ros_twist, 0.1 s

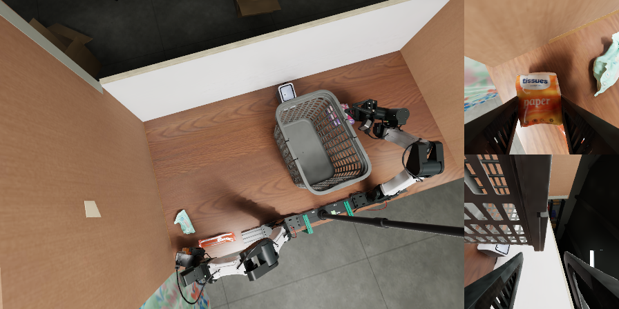R 431 -184 276, 43 90 8, -3 -8 100, 57. L 13 729 39, 29 44 -85, 88 -47 5, 55. Camera 183 463 1190, 21 -7 -97, -29 -96 0

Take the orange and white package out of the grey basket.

right_twist: {linear: {x: 0.000, y: 0.000, z: 0.000}, angular: {x: 0.00, y: 0.00, z: 0.00}}
right_gripper: {position: 0.058}
left_twist: {linear: {x: 0.000, y: 0.000, z: 0.000}, angular: {x: 0.02, y: -0.01, z: -0.04}}
left_gripper: {position: 0.045}
